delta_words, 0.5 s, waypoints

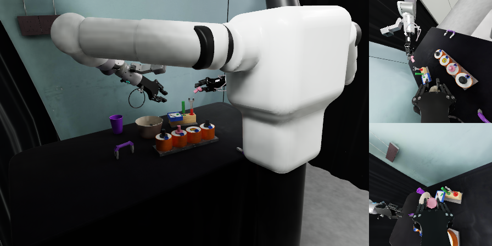R 69 305 1166, -86 32 40, 51 65 57, 34. L -90 301 1012, 65 62 45, -8 64 -77, 29. Camera 525, 0 39 92, 100 1 0

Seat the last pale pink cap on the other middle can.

R left 35 up 20 near 46 ccw 3 tipleft 8 close 34 L right 11 up 6 away 17 ccw 3 tipright 9 open 1
